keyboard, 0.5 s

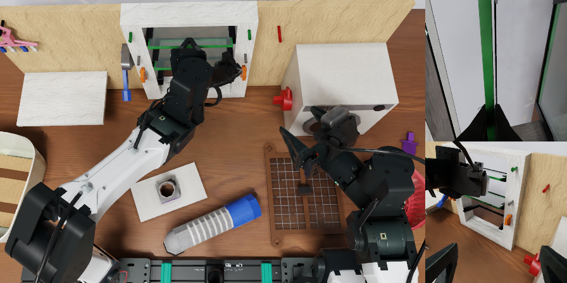R 162 612 252, -54 20 82, 83 -1 55, 68. L -46 640 440, -2 24 97, 1 97 -24, 5. Camera 914, 0 94 33, 100 0 0

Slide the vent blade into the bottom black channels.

R> x1 L> r2 s7 q1 z43
